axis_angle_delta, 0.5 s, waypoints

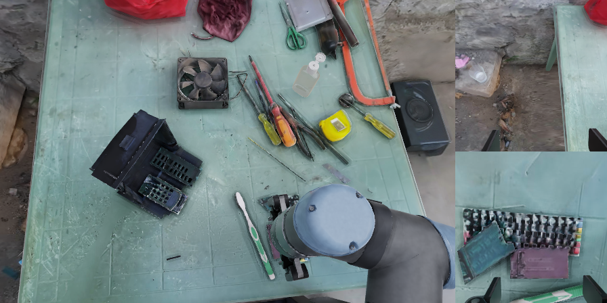R 249 -151 41, -1 0 -100, -100 -8 1, 82. L 371 476 421, 48 -2 -88, -1 -100 2, 87. Camera 218 -12 692, 33 -9 -94, -11 -99 5

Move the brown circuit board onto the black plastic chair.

right position: 0.0 0.2 -3.3; rotation: -0.28 0.11 -0.95 0.2; gripper: 8.3
